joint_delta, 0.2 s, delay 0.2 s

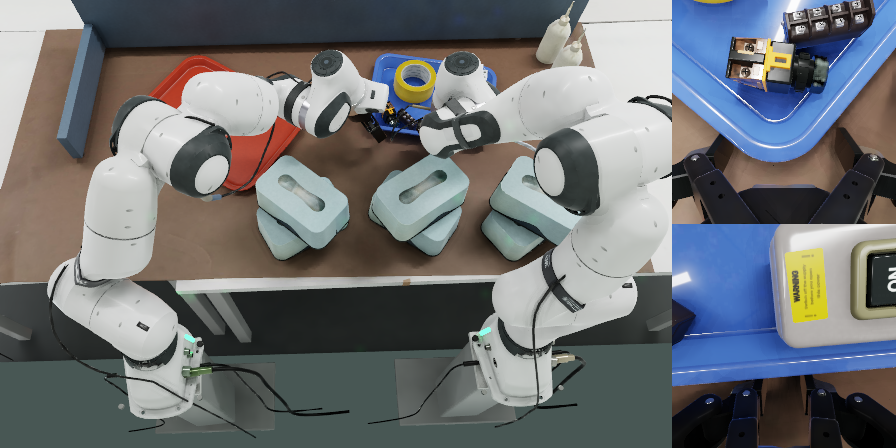R joints 2 4 13 -140 -11 149 42, 483 -278 16, 10 -5 -99, -28 -96 3, 30. L joints -35 34 -13 -101 -2 158 23, 549 -107 12, 18 -34 -92, -88 -47 0, 88. Camera -292 11 1175, 43 -1 -90, -2 -100 0

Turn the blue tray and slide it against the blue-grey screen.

R459485476491552510335501 L414556559577521521381499
